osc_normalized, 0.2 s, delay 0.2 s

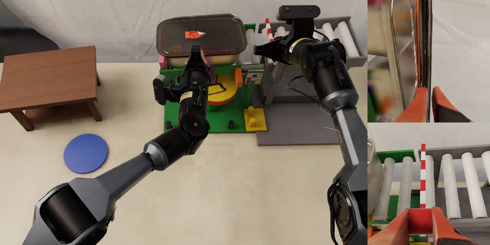R 531 -255 304, 77 -1 -64, -1 -100 0, 22. L 502 -50 301, 99 -11 -12, 12 4 99, 5. Camera -2 -8 849, 51 -1 -86, -2 -100 0

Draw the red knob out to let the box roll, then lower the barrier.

[0.000, 0.000, 0.004, 0.000, 0.000, 0.000, 1.00, 0.001, -0.003, 0.004, 0.000, 0.000, 0.000, 1.00]
